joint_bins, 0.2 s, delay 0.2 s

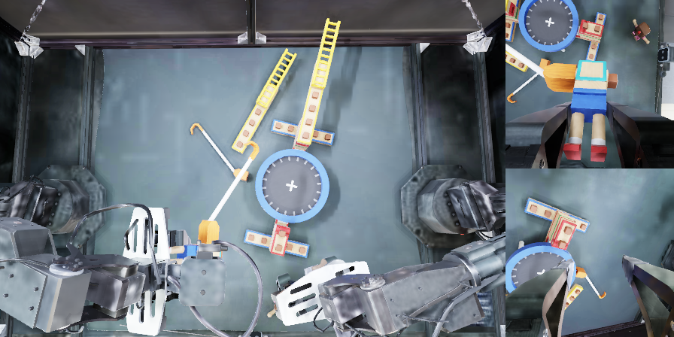R joints 18 -4 -4 -1 78 -86, -123 -74 275, -10 31 -95, -24 92 32, 45. L joints -13 -5 -15 4 92 -13, -74 98 343, 1 -32 -95, -100 0 -1, 30. Camera 0 -7 853, 11 1 -99, 0 -100 -1

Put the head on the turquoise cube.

142 134 132 116 130 137 209 128 128 128 128 128 128 0
